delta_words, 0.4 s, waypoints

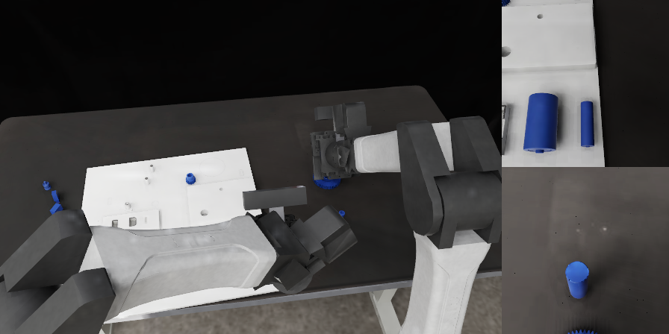R 174 682 616, -9 70 70, 99 0 12, 48. L 31 627 354, -11 70 70, 99 2 14, 23. Camera 707, 0 73 68, 100 1 0

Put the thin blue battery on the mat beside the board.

R up 14 near 4 tipaway 0 open 2 L left 5 down 5 away 55 tipright 1 open 1
